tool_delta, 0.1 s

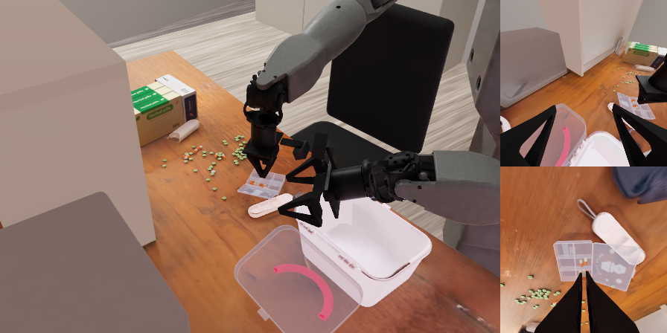R 30 730 908, 0 100 0, -33 0 -94, 6. L 72 603 688, -91 37 20, 22 1 97, 90. Camera 778, 0 62 79, 100 0 0

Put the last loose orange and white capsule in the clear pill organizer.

R501500508500500500497 L500497499500500500499
